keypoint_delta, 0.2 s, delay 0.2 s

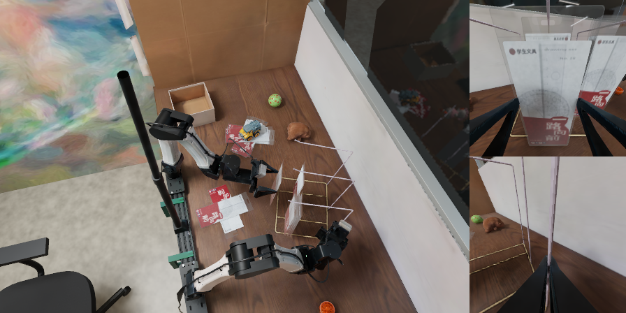R 384 1092 388, 60 16 78, 79 1 -61, 3. L 149 1051 537, 98 9 -15, -15 1 -99, 82. Camera 1240, 0 85 52, 100 0 0

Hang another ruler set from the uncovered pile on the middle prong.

R500500500503500497496499503 L509482498506484515499484494
